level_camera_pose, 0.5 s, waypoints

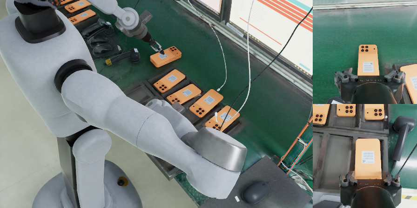R 67 991 607, 21 96 18, 67 -1 -74, 77. L 13 977 1194, 47 82 32, 55 1 -84, 93. Camera 1063, 0 77 64, 100 0 0
R517748402521596518567499426077 L503744549547582532555501416093

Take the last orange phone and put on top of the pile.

R517744404522595520568500427036 L504741546548582531554500416094
